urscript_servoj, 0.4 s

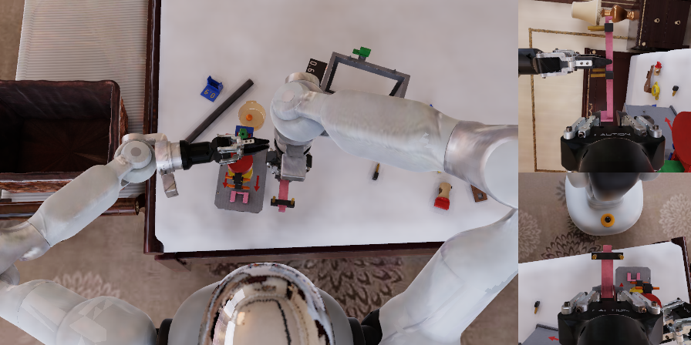R joints 78 69 -104 111 33 25 -58, 344 -59 321, -9 2 -100, 11 99 1, 20. L joints 16 -31 42 -101 32 -39 -15, 430 -14 311, 15 -99 -3, -10 2 -100, 26. Camera 51 11 1278, 31 -1 -95, 0 -100 1
servoj([1.3697, 1.2038, -1.8237, 1.9341, 0.5694, 0.4281, -1.0101]) # right
rq_move(205) # right
servoj([0.2717, -0.5348, 0.7243, -1.7625, 0.5626, -0.6885, -0.2654]) # left
rq_move(189) # left

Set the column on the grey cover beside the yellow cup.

rq_move(255) # right
servoj([0.2747, -0.5850, 0.7373, -1.7854, 0.5605, -0.6282, -0.2330]) # left
rq_move(186) # left
